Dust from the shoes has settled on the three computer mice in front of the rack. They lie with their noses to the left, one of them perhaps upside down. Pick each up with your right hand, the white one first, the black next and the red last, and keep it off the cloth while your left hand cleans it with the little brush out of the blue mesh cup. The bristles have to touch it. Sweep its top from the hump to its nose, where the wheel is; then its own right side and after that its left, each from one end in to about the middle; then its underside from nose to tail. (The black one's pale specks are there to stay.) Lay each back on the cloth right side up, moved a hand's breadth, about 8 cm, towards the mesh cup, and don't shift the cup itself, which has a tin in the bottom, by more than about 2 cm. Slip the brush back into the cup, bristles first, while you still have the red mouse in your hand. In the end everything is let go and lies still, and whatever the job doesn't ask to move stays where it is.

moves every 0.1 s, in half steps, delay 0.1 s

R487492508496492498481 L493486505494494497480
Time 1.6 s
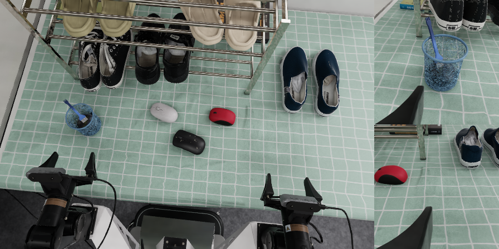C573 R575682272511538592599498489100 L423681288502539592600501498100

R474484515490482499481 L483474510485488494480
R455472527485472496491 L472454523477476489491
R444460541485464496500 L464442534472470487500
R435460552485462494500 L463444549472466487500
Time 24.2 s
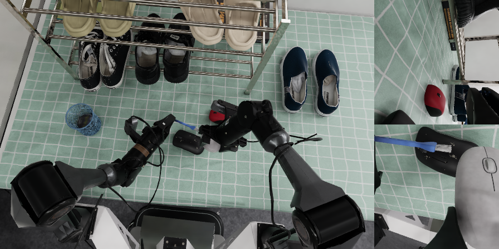C573 R521686294464592485592533480057 L492687319556528578531406511006

hold
L512500497
L519504492498500502496
L523502489
L521500490
L511494487
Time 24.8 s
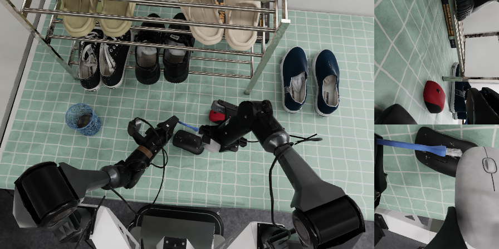C573 R521686294465592485593532480057 L496687317556528578532406511006

L502486484
L499476478
L501468470
L502466464
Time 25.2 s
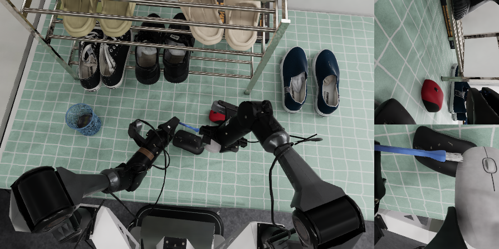C573 R521686294465592484593532480057 L496685316554528579532406512006

R498498502 L501470460
R496498502 L504476463
R494498503 L504482467
R494498503 L486484482
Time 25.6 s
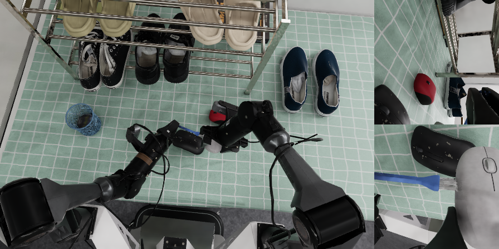C573 R522687293465593484593531480057 L496680311554528580532406511006

R494498503 L469484492
R480490500505498511490 L450484502489494491496
R465482496507498523490 L439482509480484482496
R455474495512498531490 L433486510471478475495
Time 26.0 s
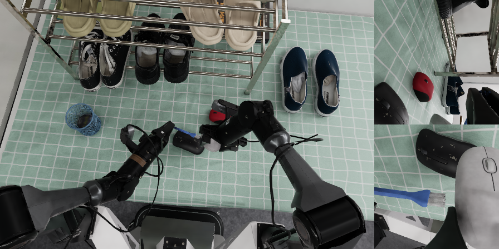C573 R520685294462592487592535481057 L491677310554529579530406514006

R453472493512500533490 L426490506469476471495
R453470495514500533490 L426500502467474472495
R455468497516502532490 L425506499468474469495
R458464501518504532490 L433512498468474469496
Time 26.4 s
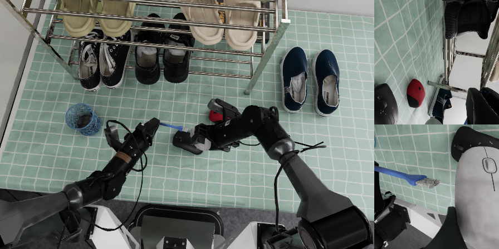C573 R512680295445584494583553484057 L480675312548533581513406531006

R460462503518506532490 L437516499468474469496
R464460506520508530490 L452518502470476467495
R469460508520510530490 L464518502470476465495
R475458509520512530490 L482514502472478463496
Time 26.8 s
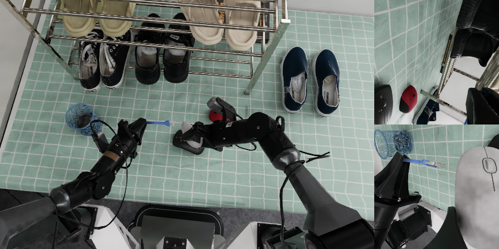C573 R506672296430571508570571488057 L470677313541540582488413548006

R479460510519514528490 L498510504476482465496
R487474508514510518490 L500504504483488474495
R493478507512510515490 L511502507485490474496
R494480505510510513490 L521502506485492476496
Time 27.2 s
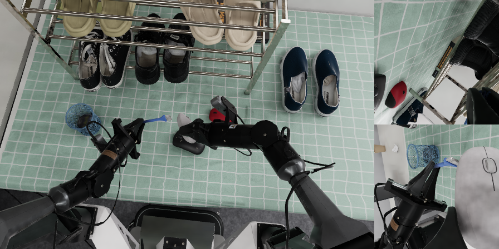C573 R503666299423560519560580490057 L469678313540541582472421554006

R496482504510510513490 L525502505485492476496
R496486502509508509490 L519500504488494481496
R498490502507506507490 L518500502490496483496
R500492500505504506490 L518502500490496485496
